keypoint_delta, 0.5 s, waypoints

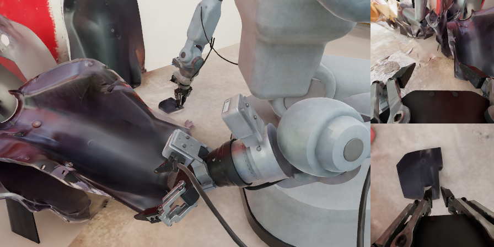R -28 727 1192, -16 96 21, 78 0 62, 23. L -71 374 318, -80 57 19, 22 -1 97, 101. Camera 750, 0 58 82, 100 0 0

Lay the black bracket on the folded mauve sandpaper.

R521447450518498518483499488
